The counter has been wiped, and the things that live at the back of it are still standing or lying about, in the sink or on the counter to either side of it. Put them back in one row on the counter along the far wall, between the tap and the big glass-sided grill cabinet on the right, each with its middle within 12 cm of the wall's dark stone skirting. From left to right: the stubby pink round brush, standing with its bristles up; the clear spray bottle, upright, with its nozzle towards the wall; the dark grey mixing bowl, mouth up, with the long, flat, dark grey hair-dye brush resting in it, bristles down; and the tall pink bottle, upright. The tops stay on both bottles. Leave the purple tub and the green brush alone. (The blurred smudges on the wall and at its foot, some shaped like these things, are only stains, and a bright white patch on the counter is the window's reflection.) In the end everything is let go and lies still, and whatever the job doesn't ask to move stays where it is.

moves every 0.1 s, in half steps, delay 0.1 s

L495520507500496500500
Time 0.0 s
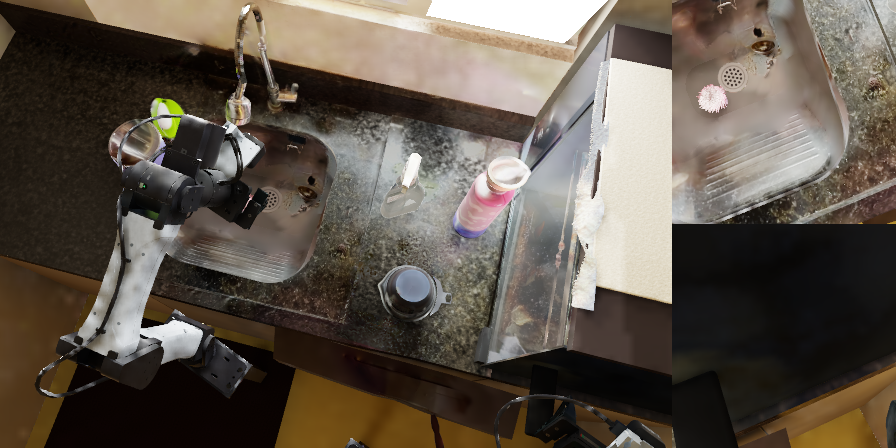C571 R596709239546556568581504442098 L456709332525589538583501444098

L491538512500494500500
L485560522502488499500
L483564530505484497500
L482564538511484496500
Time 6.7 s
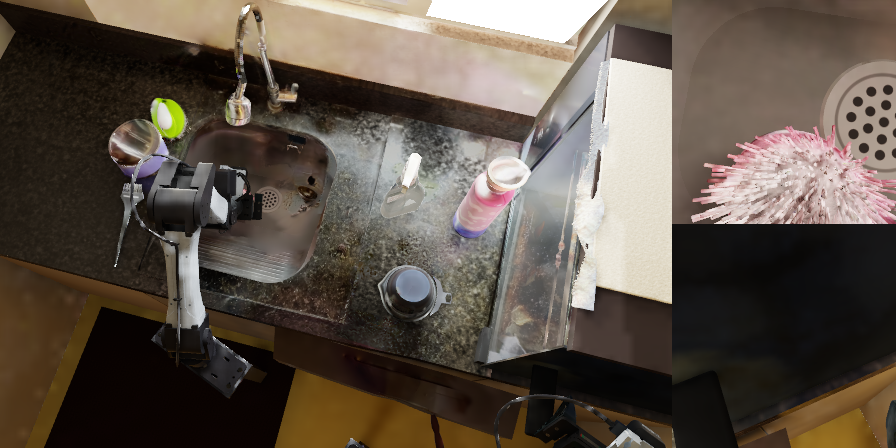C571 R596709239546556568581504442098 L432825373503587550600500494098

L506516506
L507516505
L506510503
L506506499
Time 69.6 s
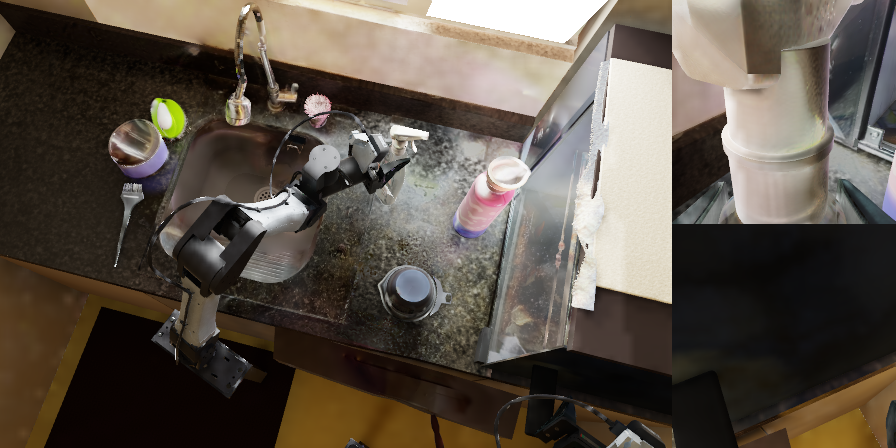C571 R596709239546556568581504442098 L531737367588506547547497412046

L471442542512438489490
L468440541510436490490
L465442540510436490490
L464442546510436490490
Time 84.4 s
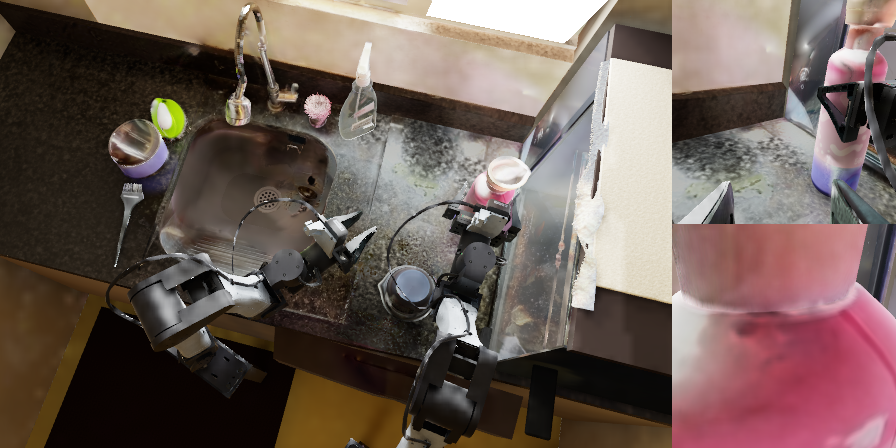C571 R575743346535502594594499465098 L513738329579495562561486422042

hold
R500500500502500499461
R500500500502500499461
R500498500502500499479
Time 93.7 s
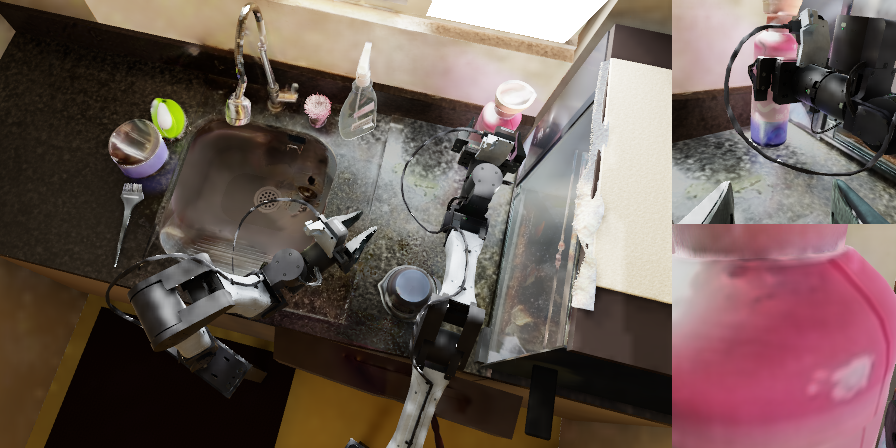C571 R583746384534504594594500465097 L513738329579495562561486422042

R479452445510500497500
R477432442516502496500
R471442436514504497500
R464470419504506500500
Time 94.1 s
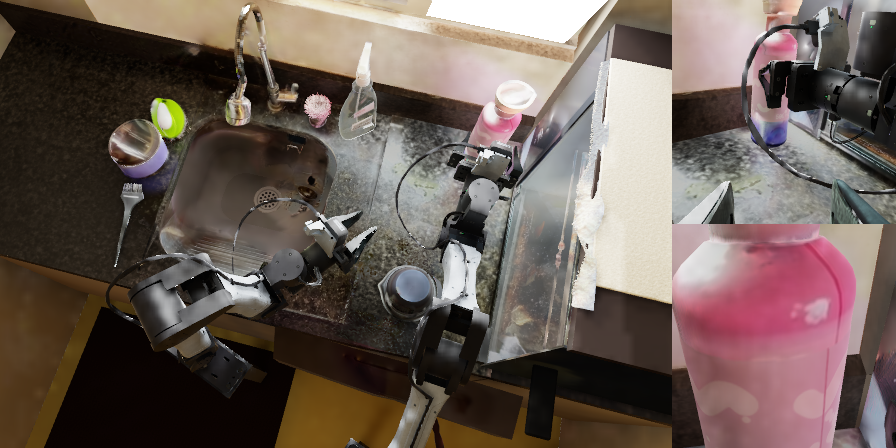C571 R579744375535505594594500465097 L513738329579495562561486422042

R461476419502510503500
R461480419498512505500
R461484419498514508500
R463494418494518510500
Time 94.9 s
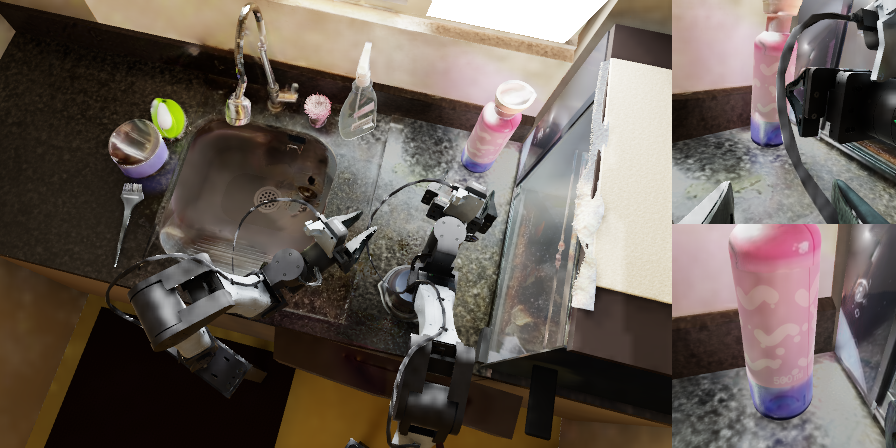C571 R565742351544513589590502456097 L513738329579495562561486422042

R468532410482524512500
R468538410482522512500
R467542408481522511500
R467542408481522511500
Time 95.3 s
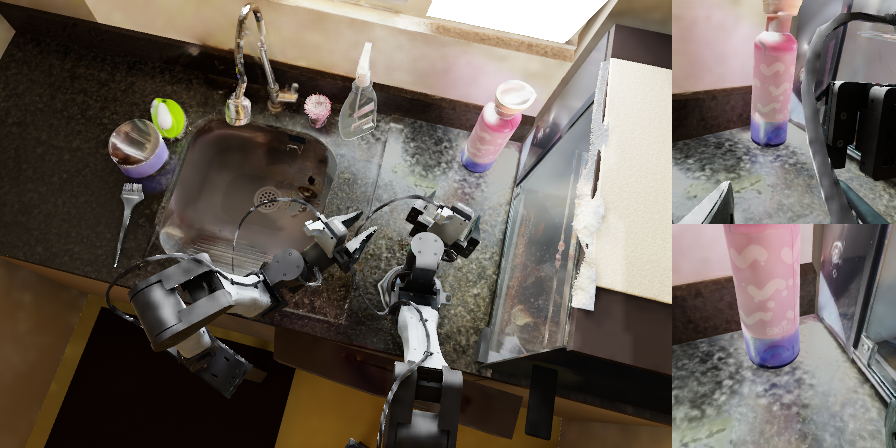C571 R557744338551522583585504447097 L513738329579495562561486422042

R467544408483520510500
R467542408484520509500
R468544406484518509500
R468544406484518509500
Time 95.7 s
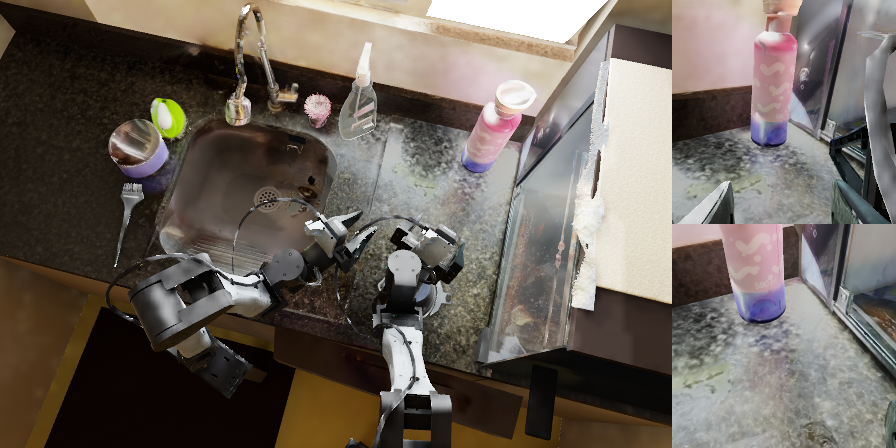C571 R550747327555529579581504442097 L513738329579495562561486422042

R468544406486516508500
R468544406487516505500
R465548405486516503500
R465548405486516503500
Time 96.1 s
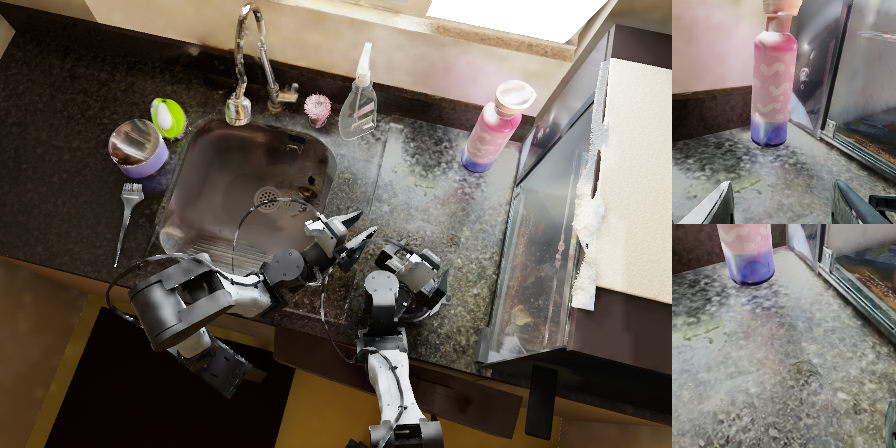C571 R543750315557534575578504438097 L513738329579495562561486422042

R471544411486516503500
R485538428488516502500
R489536440487518501500
R489538444486518499500
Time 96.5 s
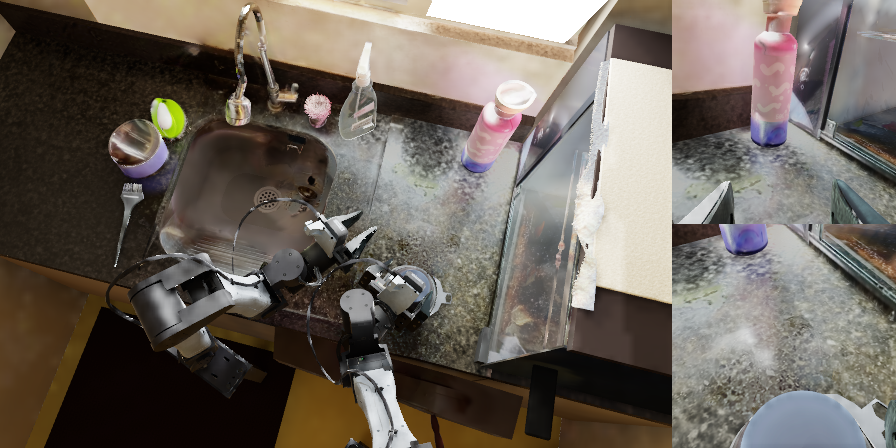C571 R534753304559538572576505435097 L513738329579495562561486422042

R486540446486518499500
R491532452487516498500
R497526458489516497500
R500520463491514496500
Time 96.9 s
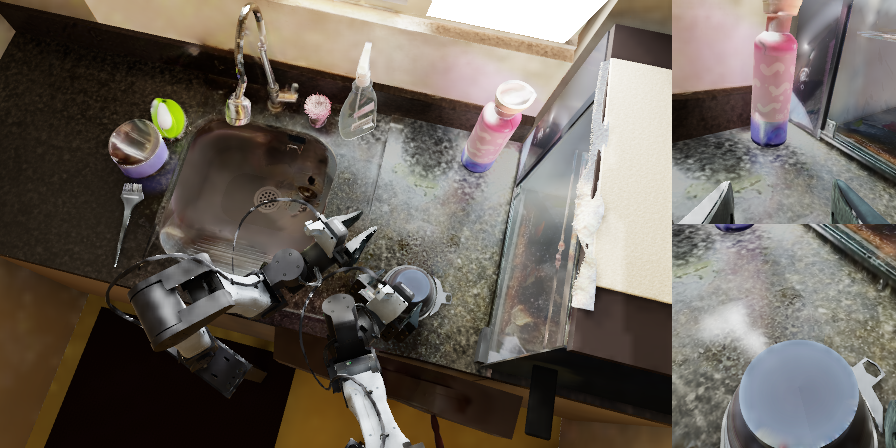C571 R530756299561541568573504432097 L513738329579495562561486422042

R501516469493512495500
R500514472493512495500
R500514472493512495500
R499514473493512495500
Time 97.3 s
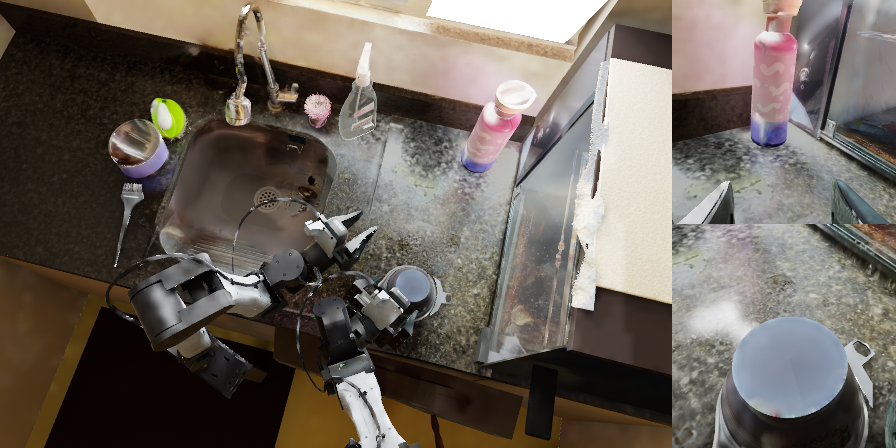C571 R528758296563542565571503430097 L513738329579495562561486422042

R505516476492510493500
R511516478492508493500
R513516482491506491500
R512516484491506491500
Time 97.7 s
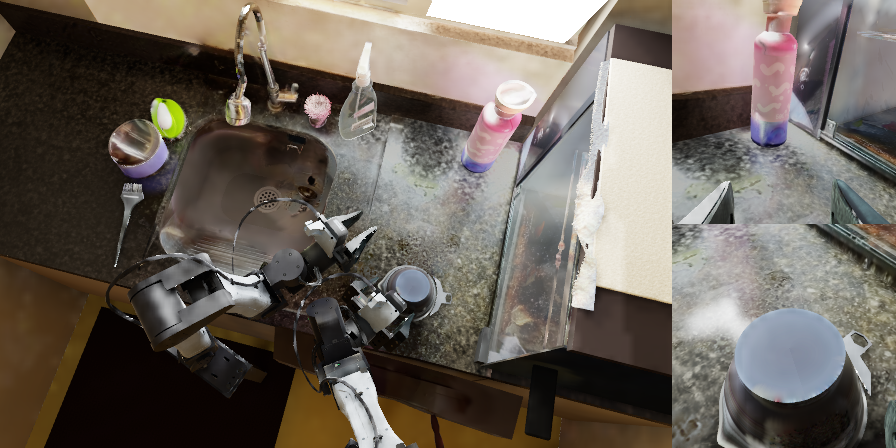C571 R527758295564543564569504428097 L513738329579495562561486422042

R512514484491506491500
R512514484491506491500
R509512488492504493500
R505510493495502496500
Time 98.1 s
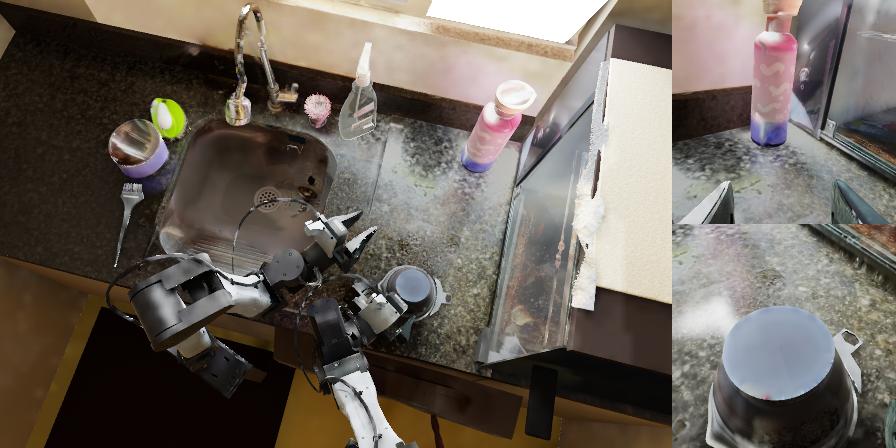C571 R528758294566543562568501427097 L513738329579495562561486422042

R503506496
R501504497
hold
hold
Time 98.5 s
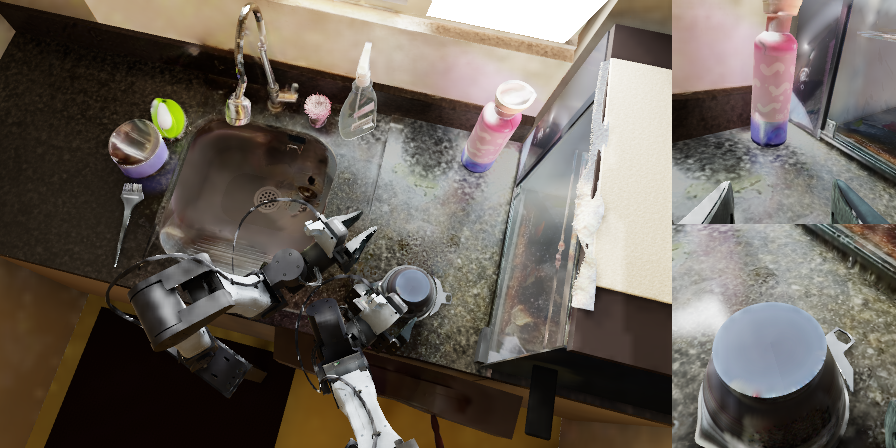C571 R528759293567543561567499426097 L513738329579495562561486422042

hold
hold
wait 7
R518510520
R534518536
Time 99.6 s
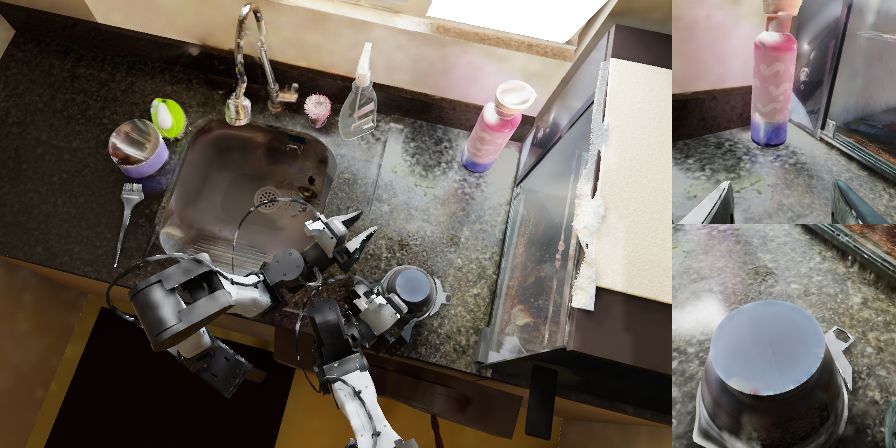C571 R528759293567542561568500426097 L513738329579495562561486422042

R532518537
R530516538
R521512538501494502500
R521512538501494502500
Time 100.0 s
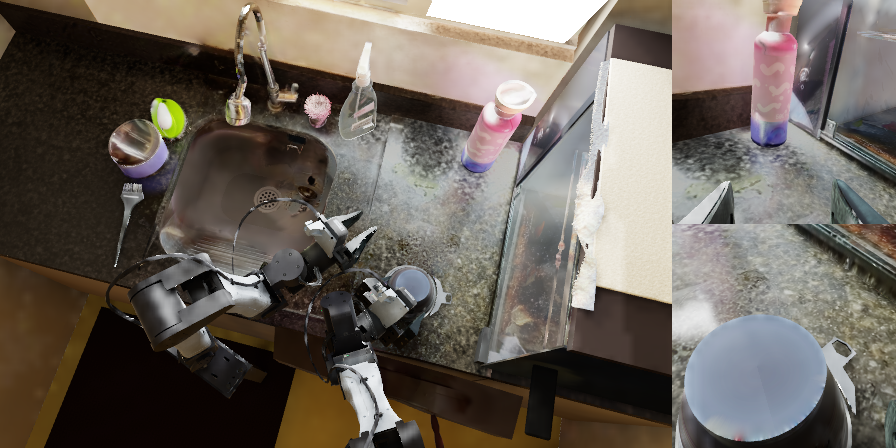C571 R534763297569542559566499425097 L513738329579495562561486422042

R522512536
R516506532504494503500
R509500529504494503500
R508498527504494503500
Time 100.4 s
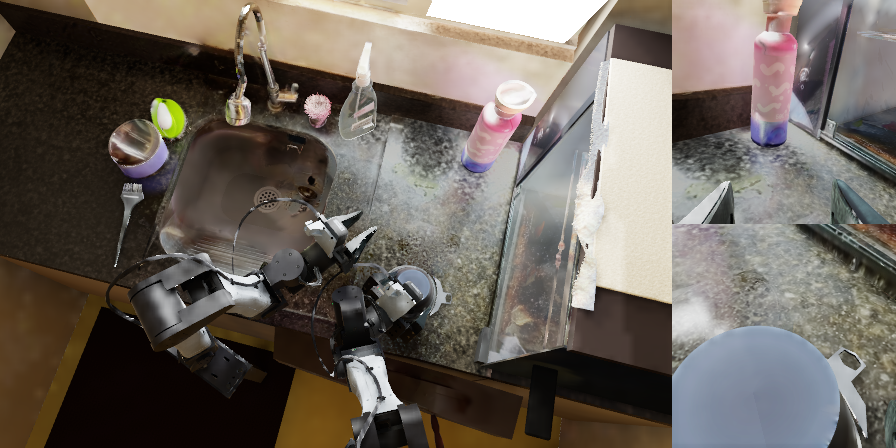C571 R537766300569542559566498425097 L513738329579495562561486422042

R507500526504494503500
R510500526502494503500
R510502526
R509498525
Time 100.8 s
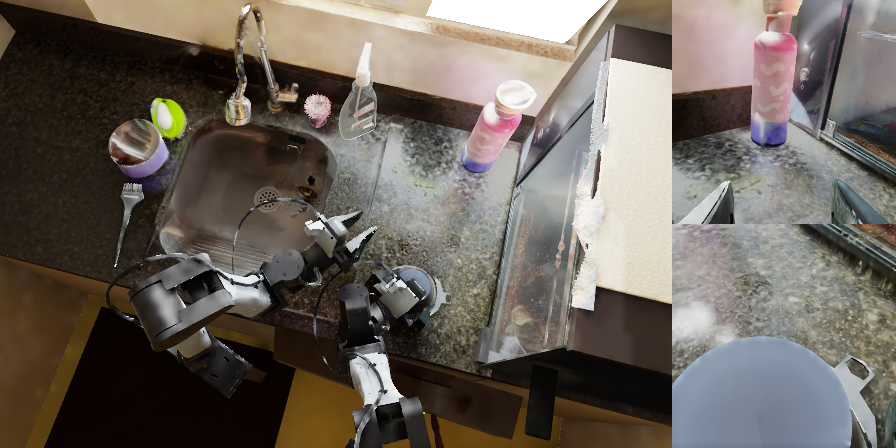C571 R539767302568542560566499425097 L513738329579495562561486422042

R504496523
R500492521
R499492519
R499490519
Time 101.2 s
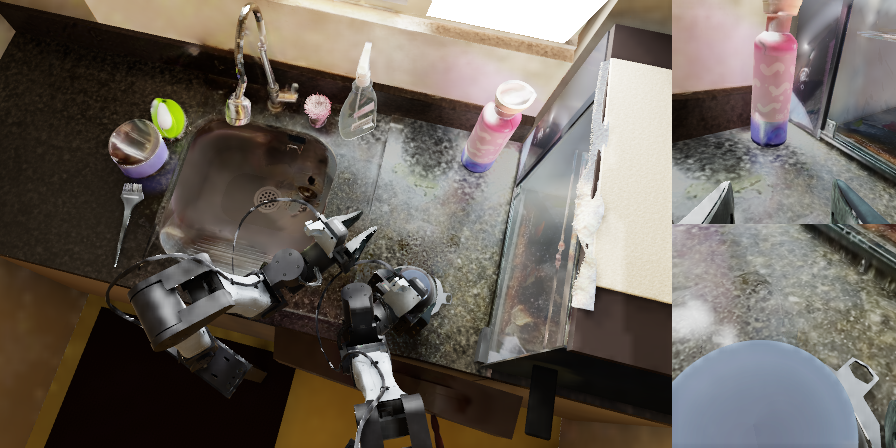C571 R540768302568543560567498425097 L513738329579495562561486422042

R501490518
R500492516
R499496510
R498500505
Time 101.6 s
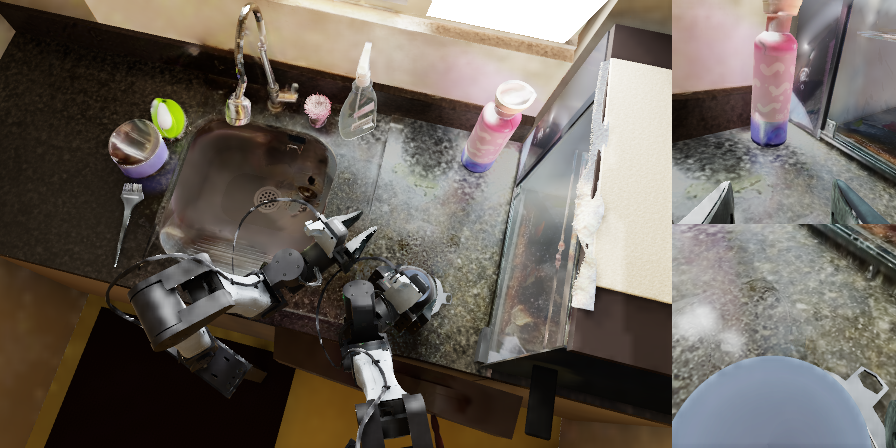C571 R540767304567543561568500426097 L513738329579495562561486422042

hold
hold
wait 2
R502498499502502499495
R502498499502502499495
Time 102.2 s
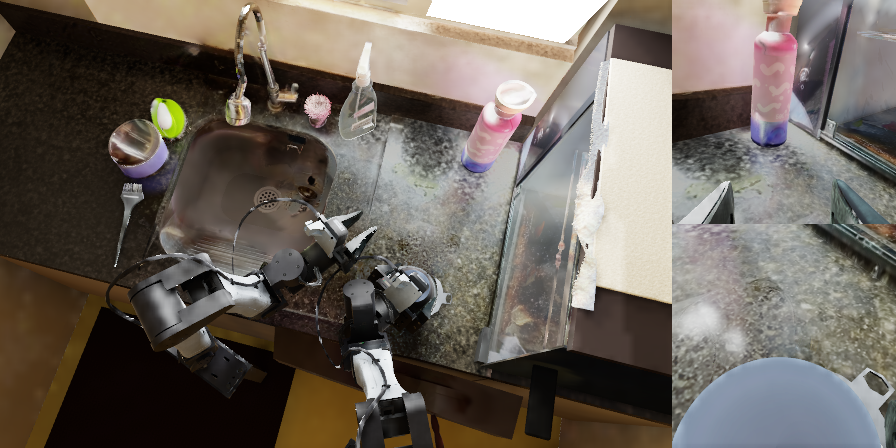C571 R540767305566543561568500427097 L513738329579495562561486422042

R502498499501502497495
R501500497499502498495
R501500497499502498495
R501498497499502498495
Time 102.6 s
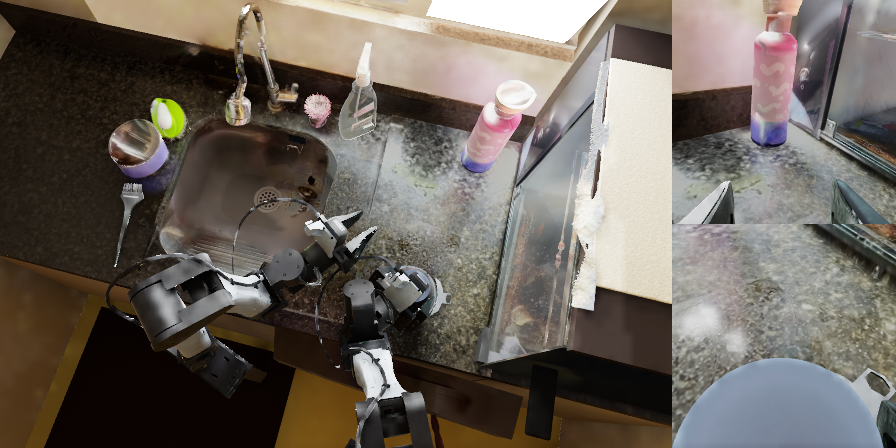C571 R540767305566543562568500427089 L513738329579495562561486422042

R501498497499502498495
R501500497499500498495
R503502496499500498495
R501502497500500500495
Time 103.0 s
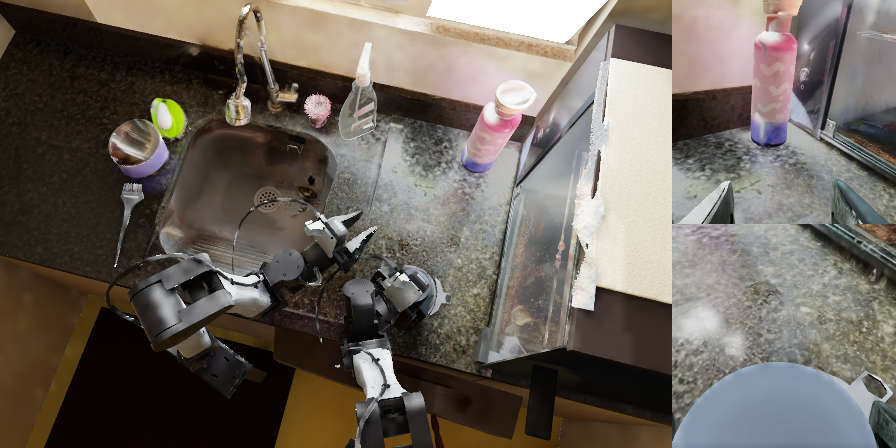C571 R540767305567542561568500426082 L513738329579495562561486422042

R501502497500500500495
R499502498500500500495
R501502497500500500495
R501502497500500500495
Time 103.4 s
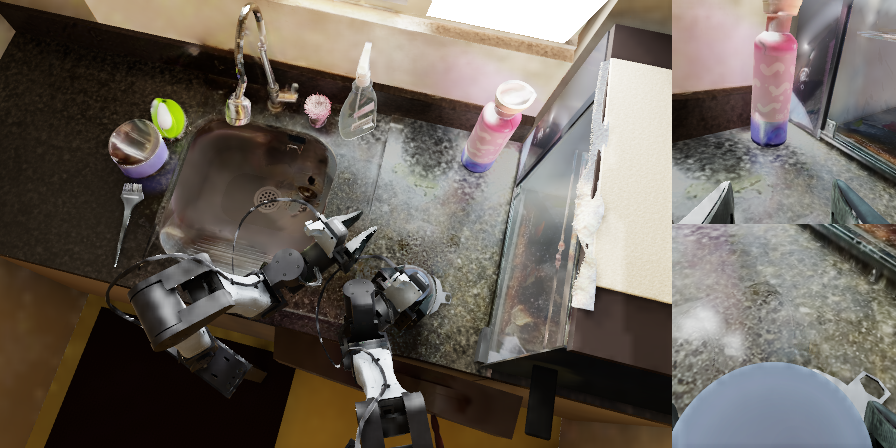C571 R540767305567542561567500426079 L513738329579495562561486422042

R501472497500500500508
R500442496
R501444497
R499450503
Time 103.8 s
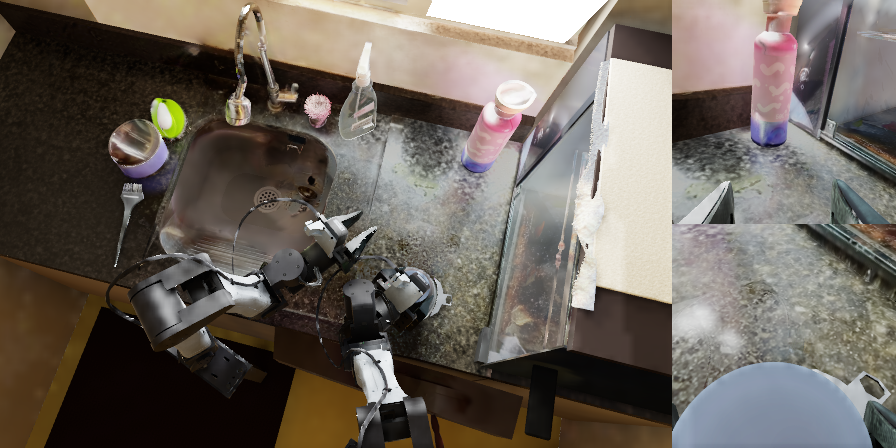C571 R540764304567543561567499426078 L513738329579495562561486422042

R500472504
R498486501
R499484503
R498482505
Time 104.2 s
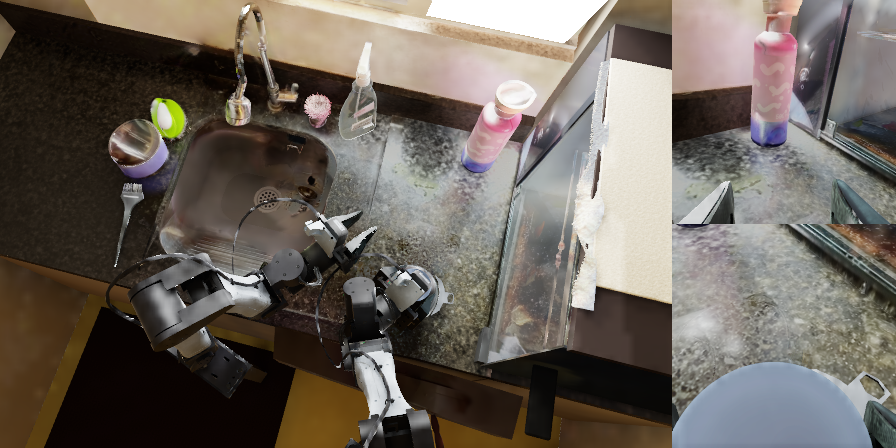C571 R540762304567543561567499426078 L513738329579495562561486422042

R498480505
R498480505
R499486503
R501494502
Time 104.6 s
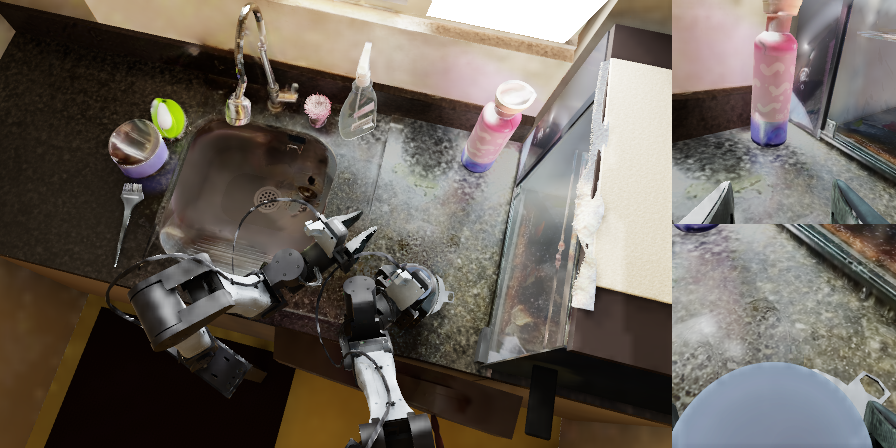C571 R540760304567542561567500426078 L513738329579495562561486422042

hold
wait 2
R505494513499500507500
R512488525499500514500
R522476547499500526500
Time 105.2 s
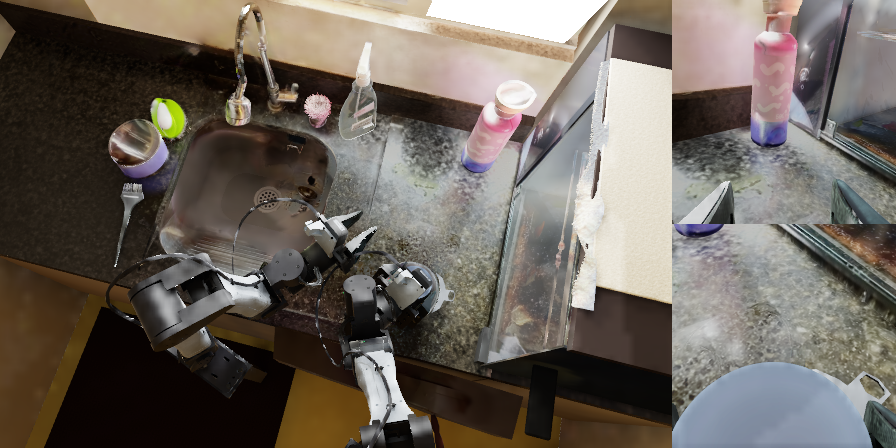C571 R540758306567543561567500426078 L513738329579495562561486422042

R527476561498498538500
R518490549494496535500
R513504548490494540500
R509520550484492546500
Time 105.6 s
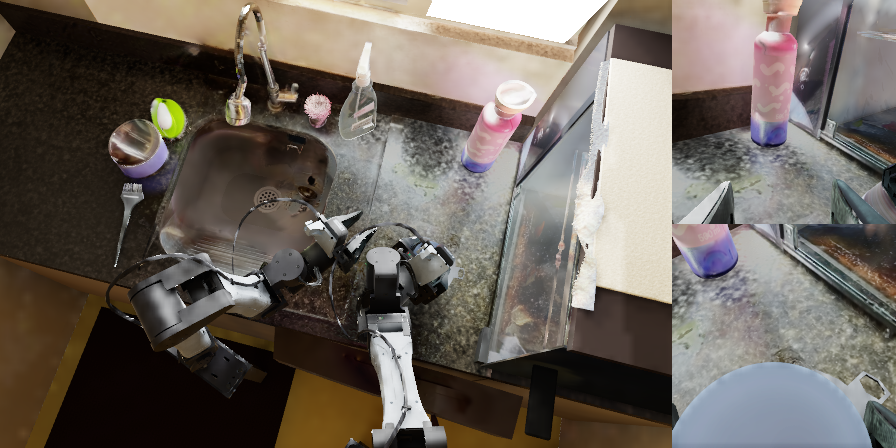C571 R546748315562547562565513425079 L513738329579495562561486422042

R505528541486494540500
R503528542489494545500
R494532542489492550500
R488530552490490556500
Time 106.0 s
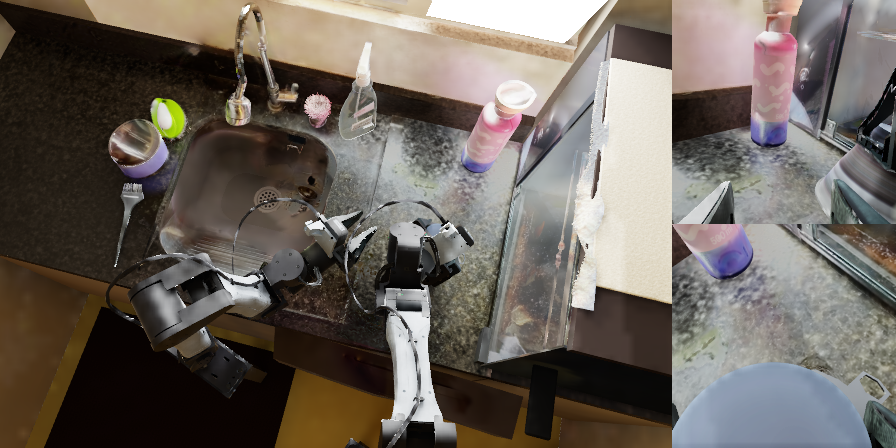C571 R550745324552559562562524425079 L513738329579495562561486422042

R486526553492492559500
R475534546493490561500
R467540544492488564500
R458548540491488565500
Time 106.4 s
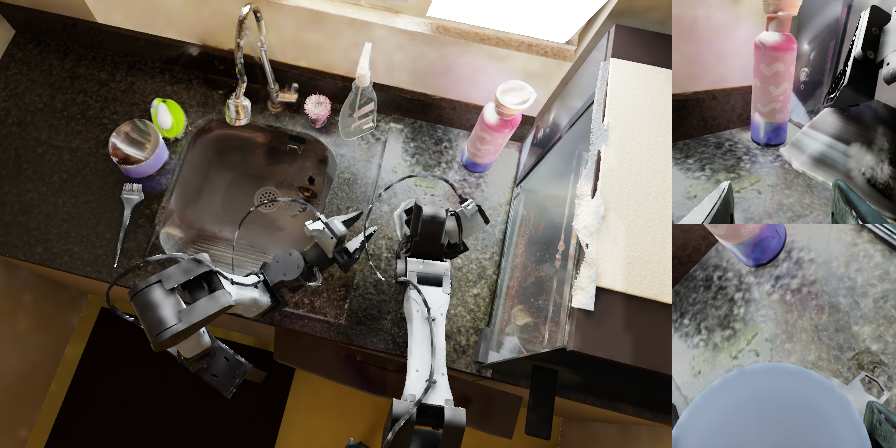C571 R550742333535568564556540427079 L513738329579495562561486422042

R454548537492488564500
R449548536492488564500
R445548533493488566500
R445544533493490566500
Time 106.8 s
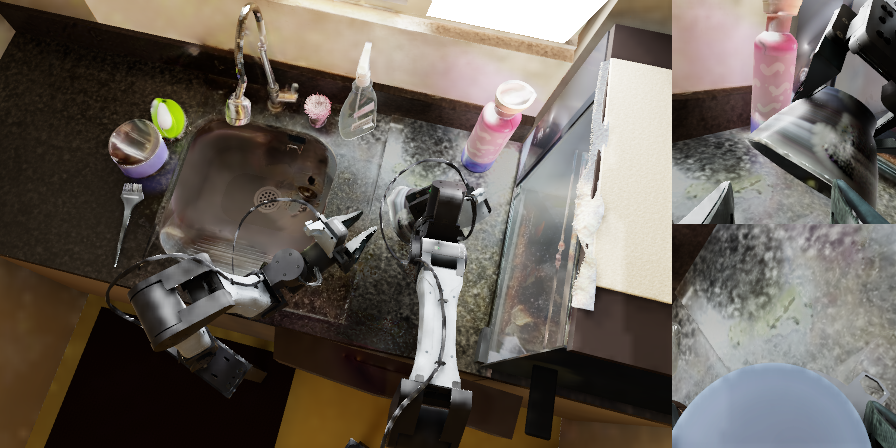C571 R546744340513575565547553429079 L513738329579495562561486422042

R446542530493490566500
R447540528491490565500
R447536528491490567500
R449536524491490567500
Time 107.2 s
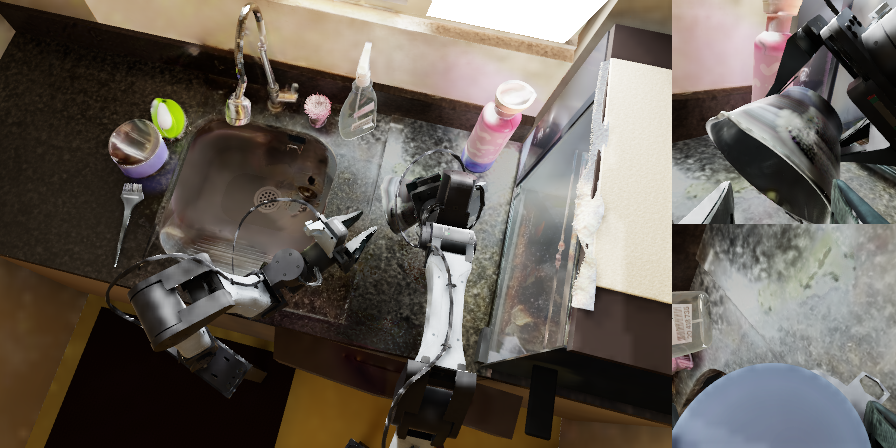C571 R542746345494576565534563430079 L513738329579495562561486422042

R449534519491490567500
R451532516491490565500
R451528514491488565500
R454524512491488567500
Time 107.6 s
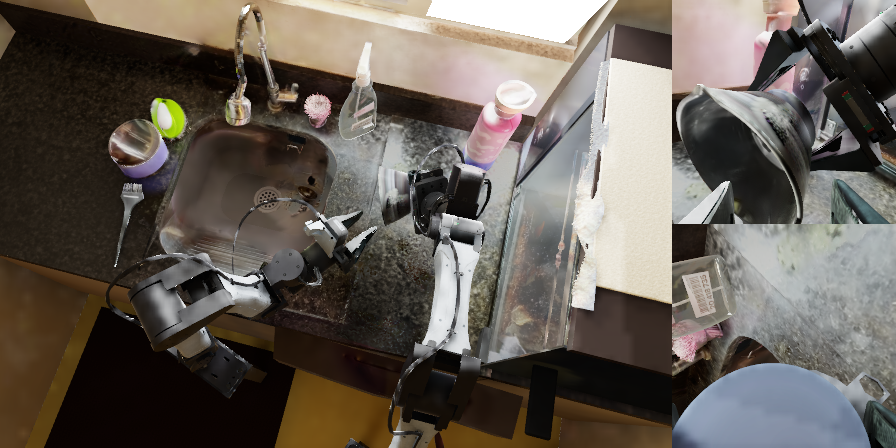C571 R536748350470571564516570430079 L513738329579495562561486422042

R457522508490486568500
R459520505490486568500
R461518504491486565500
R464516497492486551500
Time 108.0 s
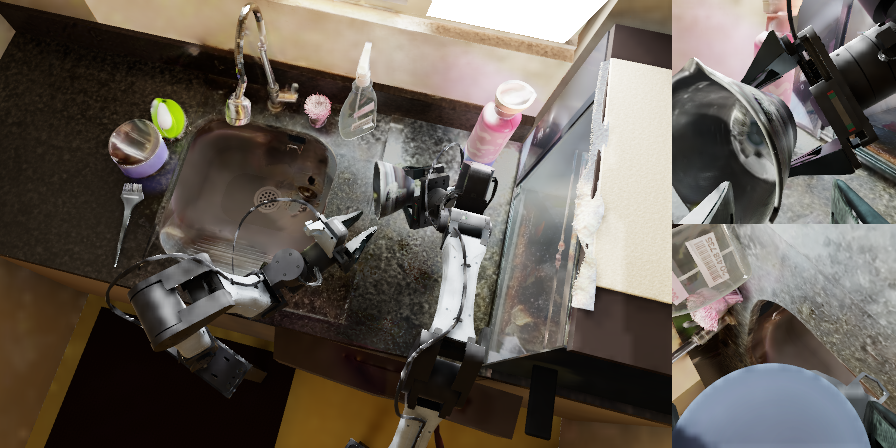C571 R533749352452563562501571429079 L513738329579495562561486422042

R466512501493486552500
R467506502494484554500
R472508504494484551500
R478512501493484545500
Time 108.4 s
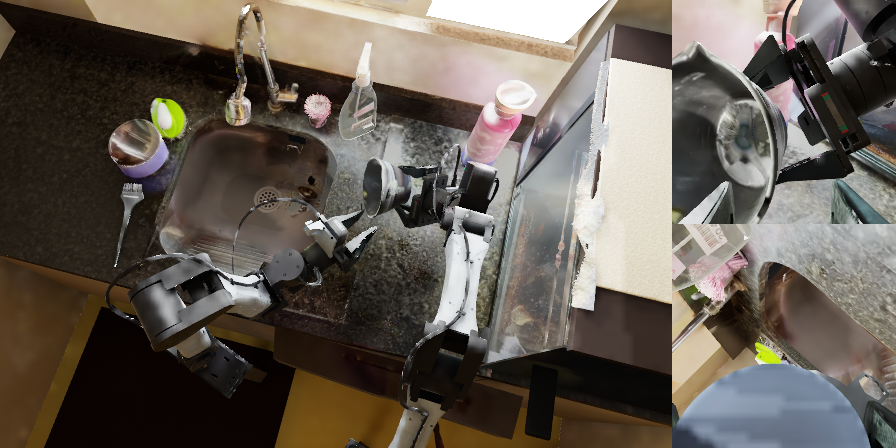C571 R529749352438553558489568427079 L513738329579495562561486422042

R482514496494488535500
R484512495496490525500
R486512492496492521500
R489516492495492516500
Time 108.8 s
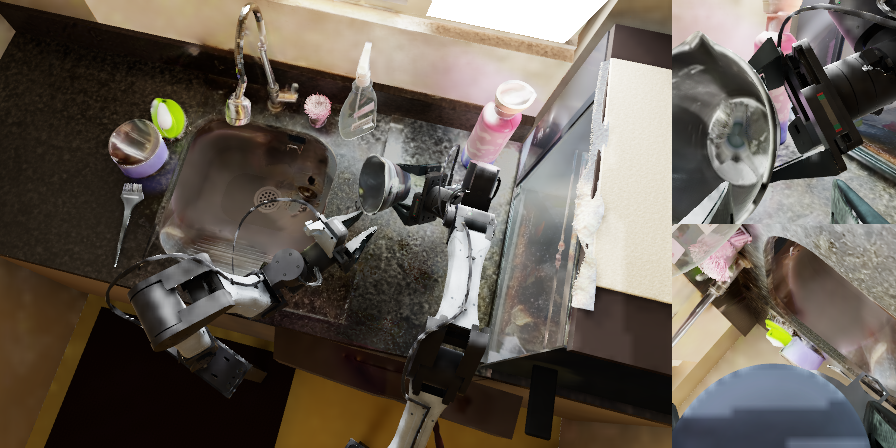C571 R528749354430544556483565426079 L513738329579495562561486422042

R492518493494494515500
R492520493496494514500
R494520494495494512500
R495516496496496509500
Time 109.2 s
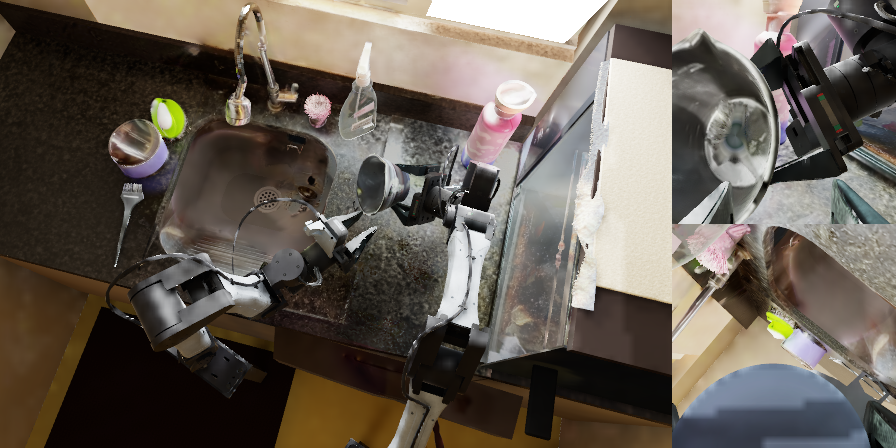C571 R527749353427542554481564426079 L513738329579495562561486422042

R498512497496498505500
R498502497
R499496498
R499496498
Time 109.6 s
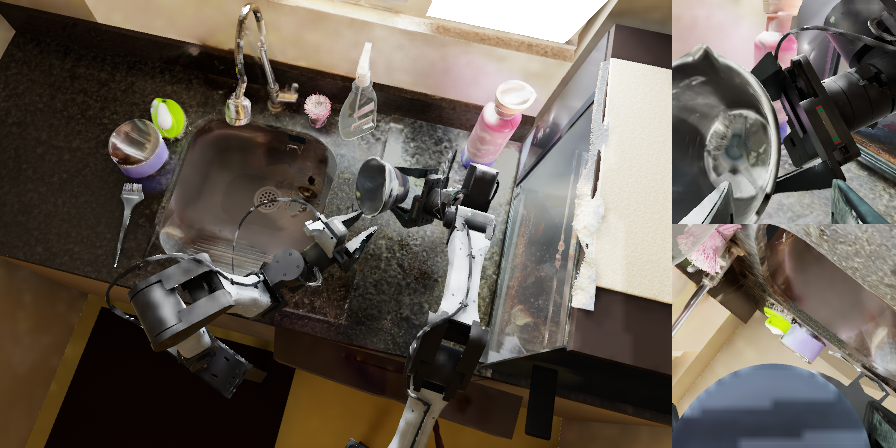C571 R527751353425540553480562424079 L513738329579495562561486422042

hold
hold
hold
R500496500
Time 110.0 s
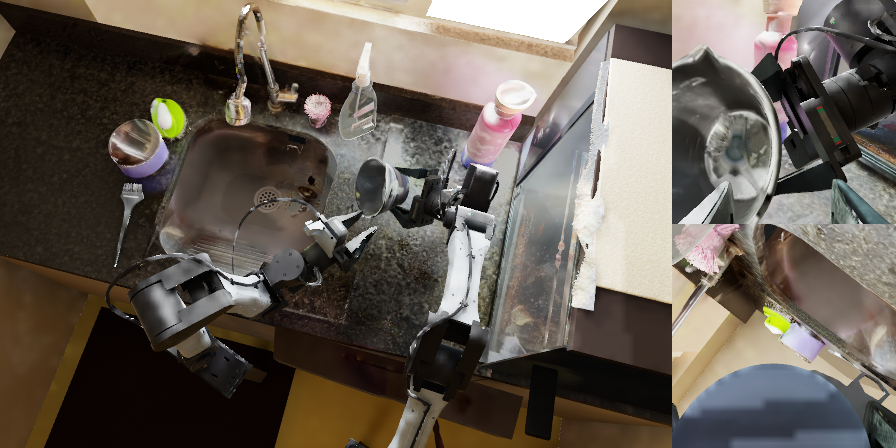C571 R526751353425540552480562424079 L513738329579495562561486422042

R500496500
R501496502
R501496502
R501496502
R501496502
R501496502
R501496502
R501496502
R501496502
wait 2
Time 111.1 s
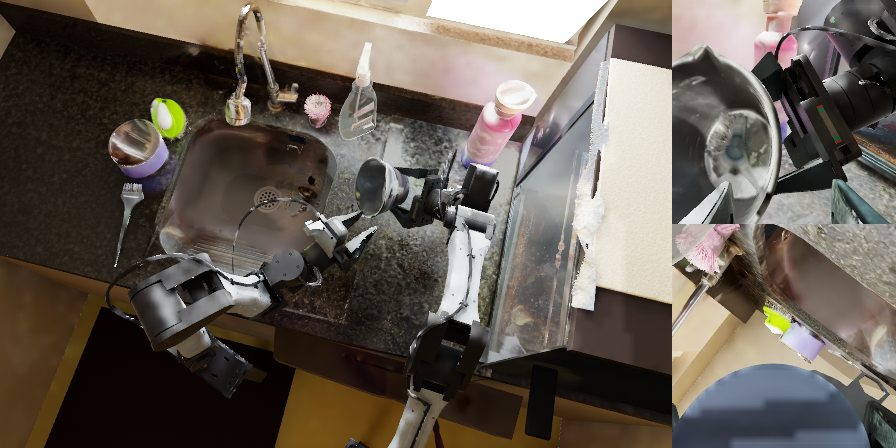C571 R526751353425540552480562424079 L513738329579495562561486422042

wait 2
L521502518501498502500
L542504534499496503500
L542504534
L539502533
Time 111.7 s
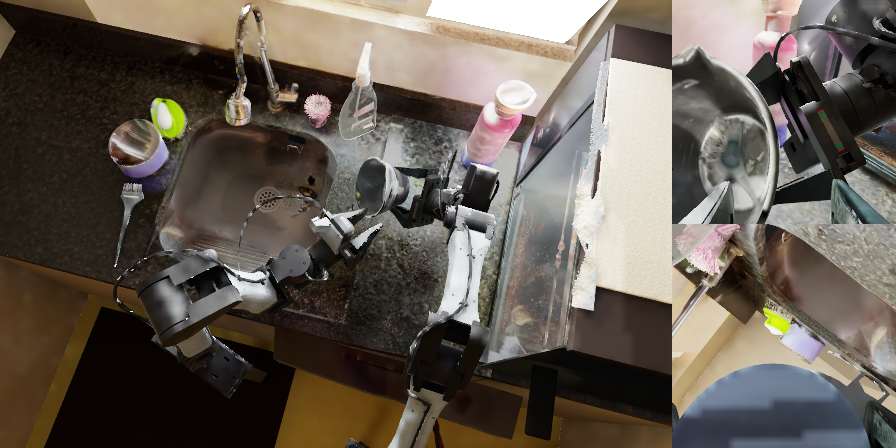C571 R527751353425541552480562424079 L516738330579495562561486422042

L530504529
L533502530
L529504527
L524504526
